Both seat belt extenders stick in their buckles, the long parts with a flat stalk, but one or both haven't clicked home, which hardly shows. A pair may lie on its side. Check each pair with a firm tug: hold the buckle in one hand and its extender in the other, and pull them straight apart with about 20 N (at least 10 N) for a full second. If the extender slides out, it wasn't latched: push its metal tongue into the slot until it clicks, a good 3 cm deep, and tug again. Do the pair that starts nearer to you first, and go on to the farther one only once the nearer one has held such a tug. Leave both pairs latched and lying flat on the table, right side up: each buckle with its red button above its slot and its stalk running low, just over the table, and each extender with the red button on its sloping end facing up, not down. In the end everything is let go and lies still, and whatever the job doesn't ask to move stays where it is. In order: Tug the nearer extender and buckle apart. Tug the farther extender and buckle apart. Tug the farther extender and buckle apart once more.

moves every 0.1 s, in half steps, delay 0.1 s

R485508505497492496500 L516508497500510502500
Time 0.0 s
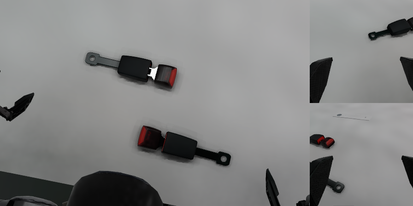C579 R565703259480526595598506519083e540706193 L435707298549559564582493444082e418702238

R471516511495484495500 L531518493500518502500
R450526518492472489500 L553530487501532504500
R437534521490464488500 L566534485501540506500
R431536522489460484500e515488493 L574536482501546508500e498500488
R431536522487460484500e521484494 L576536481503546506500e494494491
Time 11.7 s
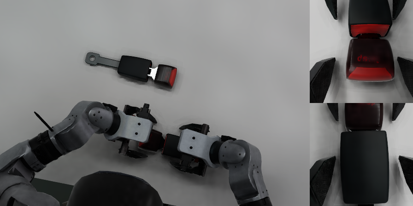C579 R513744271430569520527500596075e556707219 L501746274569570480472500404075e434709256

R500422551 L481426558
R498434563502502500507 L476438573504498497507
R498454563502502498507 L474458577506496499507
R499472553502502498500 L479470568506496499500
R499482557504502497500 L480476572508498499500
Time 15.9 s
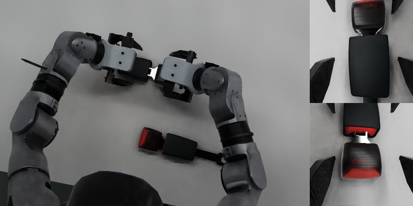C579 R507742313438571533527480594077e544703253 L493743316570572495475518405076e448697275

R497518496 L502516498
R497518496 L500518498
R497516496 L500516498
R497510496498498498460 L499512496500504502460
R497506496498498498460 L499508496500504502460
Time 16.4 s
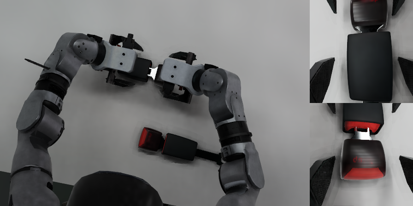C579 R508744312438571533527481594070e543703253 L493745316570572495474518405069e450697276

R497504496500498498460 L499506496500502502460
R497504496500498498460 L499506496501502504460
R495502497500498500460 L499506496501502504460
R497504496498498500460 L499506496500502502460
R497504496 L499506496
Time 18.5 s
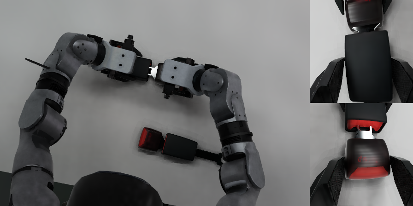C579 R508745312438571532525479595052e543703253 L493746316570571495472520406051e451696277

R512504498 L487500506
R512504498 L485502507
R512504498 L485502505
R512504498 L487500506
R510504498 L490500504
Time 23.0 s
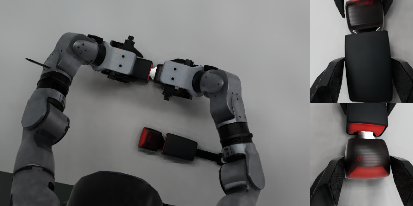C579 R507744311436570531525480595051e543703252 L494746315571570493471520407051e452696277

R515498504 L483500509500494502490
R517500503 L483500509500494502490
R517500503 L483500509500494502490
R517500503 L483500509500494502490
R517500503 L483500509500494502490
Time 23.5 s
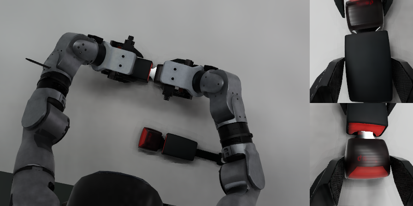C579 R507744311436570531524480595051e543703252 L494746315571570493471520407051e452696277

R517500503 L483500509500494502490
R517500503 L483500509498494502490
R517500503 L483500509498494502490
R517500503 L483500509
R517500503 L483500509
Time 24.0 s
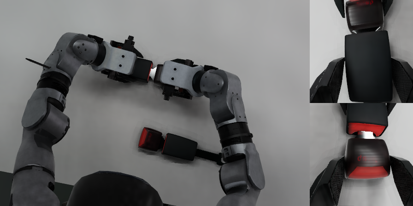C579 R507744311436570531524480595051e543703252 L494746315571570493471520406051e452696277

R517500503 L483500509500494502490
R511500504 L491500508
R503500508 L499500506501494504490
R499500508 L501500504
R495500509 L506500501
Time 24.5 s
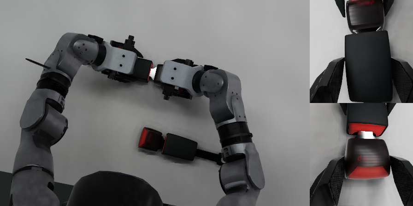C579 R507745311436571531525481595051e543703252 L494746315570571493472519406051e451696277

R495500507502500498526 L504500501500498500525
R495500505504500497526 L504500501502500500525
R492498503504498499520 L504498499502500498520
R486494500 L512492498501504496500
R488494500 L512492498
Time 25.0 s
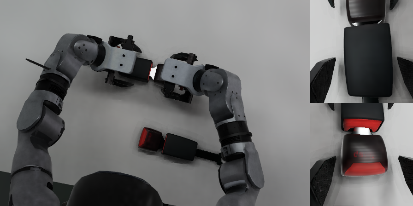C579 R508745313439572533528481594075e543703253 L492747316568574495474518405074e450697276

R488496500 L510492498
R490496502 L510492500
R496468501 L504466501
R506444497 L494442503
R527410489 L472412503
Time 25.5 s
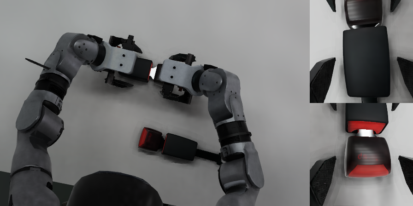C579 R508744311438573530525482595075e544703252 L492745315567574493472517405074e448696276

R546392482 L456396503
R557396474505502505507 L440404504501498496508
R554406473505500507507 L436416505501500494508
R534438484505500507500 L460448503501500494500
R512462498505500505500 L485472505501500494500
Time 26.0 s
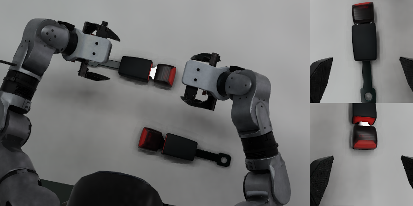C579 R520728306440574530526482595081e554699247 L480728316567574493473516405081e436692274

R499480504505500505500 L501484506
R501484506 L499488506
R501484506505500503500 L501488508
R499484506 L501488508
R499486504 L501490506
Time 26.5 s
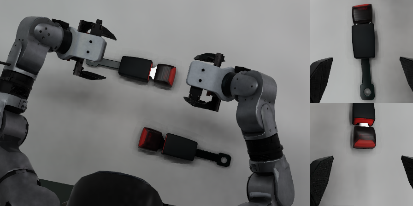C579 R520725305439573531526482595082e555698247 L479726316569573493473517405081e435691274

R501490504 L500494502
R500494502
hold
hold
hold
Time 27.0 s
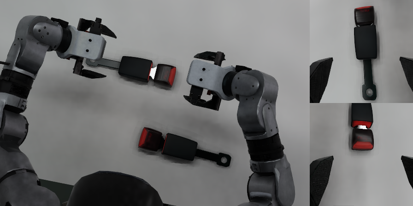C579 R520724306438572531526481595082e555698247 L479725316569572494473518405081e435691274

R480506512500500500494 L522506500500498500494
R459512521500498500494 L544512499500498500494
R450534527 L558532496
R453552524497498496500 L556548495501498504500
R465564520 L544560497
R474564514 L530564497501496504500
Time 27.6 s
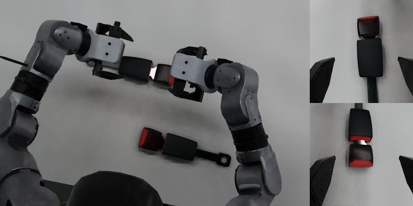C579 R510728310436570530525482595076e549700251 L489729316570571495475519405076e439694275

R485552509 L516554497
R491544506 L510548496
R492542503 L506546497
R492538501 L505542495
R494534499 L501538496
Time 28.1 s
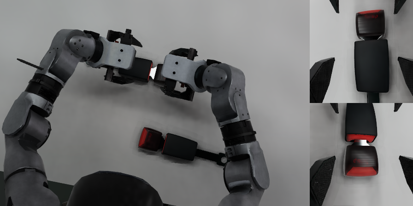C579 R507738312436571531525482595076e545702253 L493739316570571497476519405076e444697275

R494528499 L503530495
R494524499 L503524495
R495522497 L503520495
R496518499 L503518495
R495518497 L501520496
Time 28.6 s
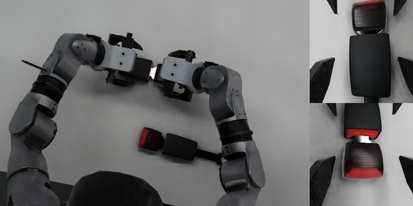C579 R507742312437571531525481595076e543702253 L493744316570571497477518404076e446698275

R495520497 L501520496
R495518497 L501518496
R495514497499496496460 L501514496501502504460
R495508497499496496460 L503508495501502504460
R495506497500496498460 L503506493501504504460
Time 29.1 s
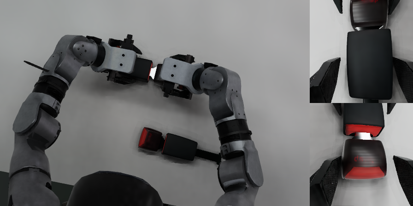C579 R507744313437571531525481595056e542702254 L493746316570572497477519404057e448698275

R495508495500496498460 L503506493500504502460
R495508495500496498460 L501506496500504502460
R495506497500498498460 L501506496500502502460
R497506496 L501506496
R499506496 L501506496
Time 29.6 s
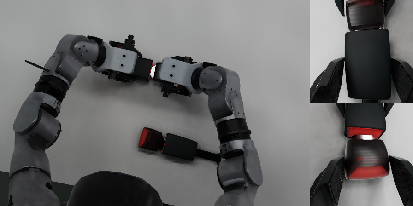C579 R507744313436571531524480595051e542702254 L494746316569572497476519405051e448698275

R499506496 L499506496
R499506496 L499506496
R499506496 L499504496
R499504496 L500504498
R499504496 L500504498
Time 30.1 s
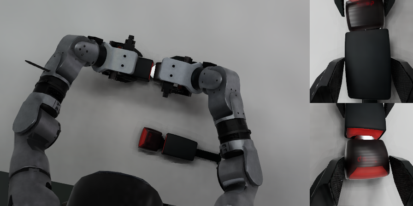C579 R507744313437571531524480595051e542702254 L494746316569572497476520405051e448698275

R499504496 L499504496
R499504496 L500504498
R499504496 L502504498
R499504496 L500504498
R500504498 L500504498
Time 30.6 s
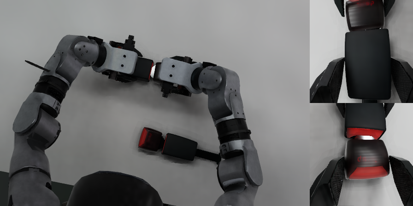C579 R507744313437571531524480595051e542702254 L494746316569572497476520405051e448698275

R500504498 L502502498
R500504498
R507504495 L494502499
R515504493 L490502500
R517504493 L488504500
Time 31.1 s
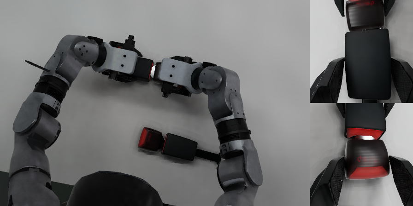C579 R507744313437571531523479595051e542702254 L494746316570572497476520405051e448698275

R519504495 L484504501
R523504494 L480504503
R525506494 L479504506
R523506494 L479502508
R525506494496504499490 L479502508496496503490
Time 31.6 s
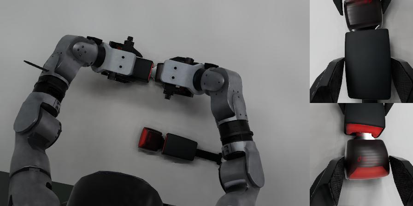C579 R507744312436570531522478595051e543702253 L493746315571571496473521406051e448698275

R527506493495504497490 L477502508496494503490
R528506495495504497490 L477502510498494502490
R526504498493506497490 L477502510499494504490
R526504498495506497490 L475502510499492504490
R526504498495506497490 L477502510499492504490
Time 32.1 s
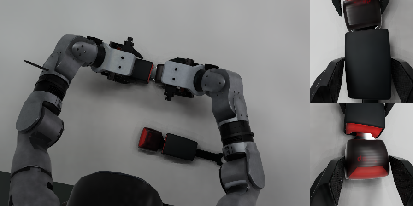C579 R507744312435570531521478595051e543703253 L493746315571570494472521406051e450697276

R526504498495506497490 L477502510499492504490
R526506500495506497490 L478502512499492504490
R526504500495506497490 L478502512499492504490
R528506499495506497490 L477502510499492504490
R526504500495506497490 L480500512499494504490
R526504500495506497490 L480500512499494504490
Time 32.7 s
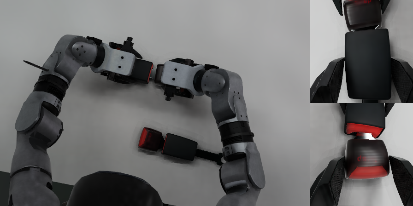C579 R507744312435570530521478595051e543703253 L493746315571570494472520406051e449698276

R526504500495506497490 L480500512501494504490
R528504499495506497490 L480500512501494504490
R528504499495506497490 L480500512501494504490
R526504500495506497490 L480502512501494504490
R526506500495506497490 L480500512501494504490
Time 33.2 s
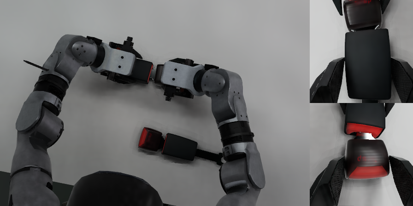C579 R507744311435570530521478595051e543703253 L493746315571570493472519406051e449698276

R529506501495506497490 L480500512501494504490
R529504501495506497490 L480500512501492504490
R526504500495506497490 L480500512501492504490
R526504500495508497490 L480500512501492504490
R526504500495508497490 L480502512499494504490
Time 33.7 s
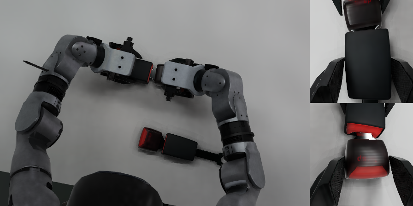C579 R507744311435570530521478595051e543703253 L493746315571570494472520406051e449698275

R529504501495506497490 L480502512501494504490
R529506501495506497490 L480500512501494504490
R527506502495506497490 L480500512501494504490
R523502502498506498490 L478502512501492504490
R523502502497506496490 L478502512501492504490
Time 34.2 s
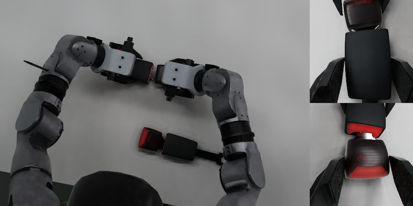C579 R507744311435570530520478596051e543703253 L493746315571570493472519406051e449698276

R523502502497506496490 L480500512501494504490
R523504502497508496490 L478502512501494504490
R525504502497508496490 L478502512501494504490
R525504502497508496490 L480500512501494504490
R525506502497506496490 L480500512499492504490
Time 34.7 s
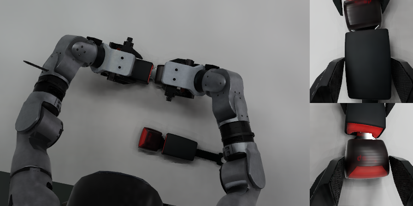C579 R507744311435570530521479596051e543703253 L493746314571570494472520406051e449698276

R525504502497506496490 L480500512499492504490
R525504502497506496490 L478502512499492504490
R523504502497506496490 L478500512501494504490
R525504502497506496490 L478500512501494504490
R513504506497506496490 L488500510501494504490
R501504508497506496490 L497500509501494504490
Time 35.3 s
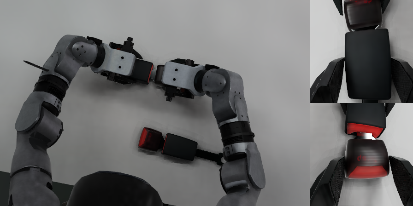C579 R507744311435570530521479596051e543703253 L493746314571570493472519406051e449698275

R495504509497506496490 L501500508501492504490
R489506508497506496490 L507500505
R491506506500504498526 L507500503502498502525
R494504503500502498526 L506500501502500500525
R496502501500500500521 L504500499500502500520
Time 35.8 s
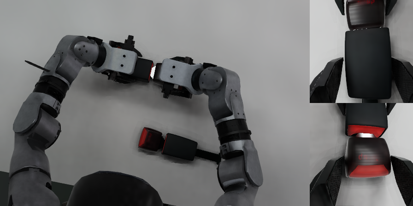C579 R507745312437572530524481595063e542702254 L493747316569573497476518405063e448698275

R492494503 L508494499
R492496503 L508496497
R492496501 L508494499
R494496503 L508494499
R500468500 L500470500
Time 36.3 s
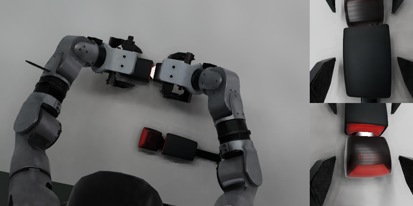C579 R507745312437572530524481595075e543702254 L493747315568573496476517405074e447698275

R506442497 L492442501
R527410489 L470412503
R546392484507500503500 L452398502
R557396476505500505507 L438404502501498494508
R557408474505500507507 L435418501501498494508
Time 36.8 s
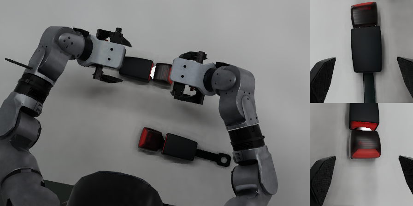C579 R514733309440574529523482596077e549701251 L485734316567574496475518405076e439695274

R534440486505500507500 L460448503501500494500
R512464498505500505500 L484472503
R499480504505498505500 L499486504
R501484506 L499488506
R501484508507500503500 L499490506
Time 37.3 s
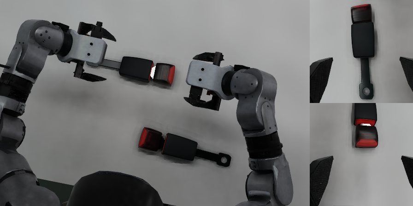C579 R520726305438573528523483596082e554698247 L479727315568573495474517405081e433692273

R501484508 L501488506
R501486506 L501492506
R499490504 L499494504
R500494502 L498496502
R500498502
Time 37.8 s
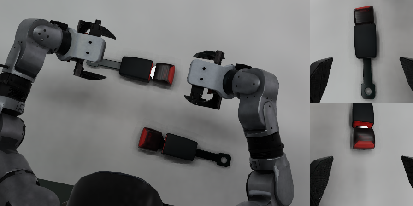C579 R520724306437572530523481595082e555698247 L479725316569572496475518405081e433692273

hold
hold
hold
hold
hold
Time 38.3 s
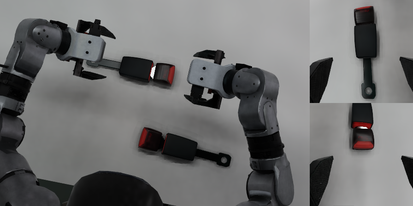C579 R520724306437572530523480595082e555698248 L479725316569572496475519405081e433692273

hold
hold
hold
hold
hold
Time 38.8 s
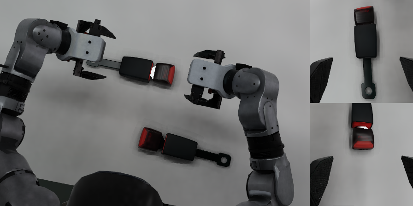C579 R520724306437572530523480595082e555698248 L479725316569572496475519405081e433692273

hold
hold
hold
hold
hold
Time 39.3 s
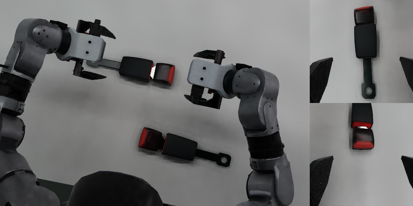C579 R520724306437572530523480595082e555698248 L479725316569572496475519405081e433692273

done
